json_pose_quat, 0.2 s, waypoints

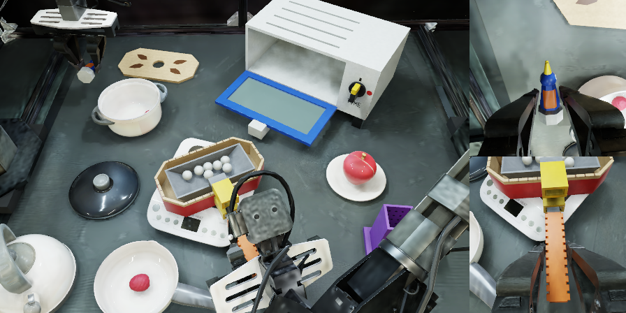R -173 0 54, 76 32 -57, 39 -92 -1, 21. L 206 306 70, 0 0 -100, -10 -100 0, 21. Camera -425 2 559, 63 2 -77, 1 -100 -2
{"right": {"position": [-0.173, 0.000, 0.054], "rotation": [0.097, -0.869, -0.171, -0.454], "gripper": 0.021}, "left": {"position": [0.206, 0.306, 0.070], "rotation": [0.002, 0.999, -0.048, 0.000], "gripper": 0.021}}

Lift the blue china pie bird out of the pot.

{"right": {"gripper": 0.000}, "left": {"position": [0.209, 0.307, 0.063], "rotation": [0.002, 0.999, -0.044, 0.000], "gripper": 0.009}}
